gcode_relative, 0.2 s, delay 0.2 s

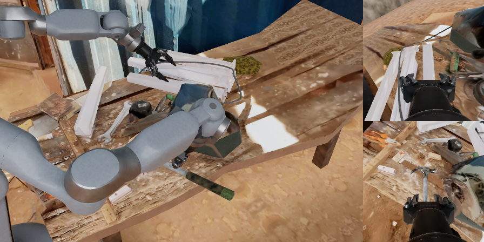R 542 -312 74, 0 41 -91, 91 38 17, 52. L 786 84 87, 54 -49 -68, -80 -55 -24, 88. Camera 61 -996 998, 43 60 -67, 81 -58 0

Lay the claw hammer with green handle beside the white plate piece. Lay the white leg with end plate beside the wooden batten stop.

T1 G91 G1 X0.7 Y0.8 Z-5.1 A0.0 B0.0 C0.0 S44.8
T2 G91 G1 X4.8 Y-5.2 Z-5.4 A0.0 B0.0 C-0.8 S79.6
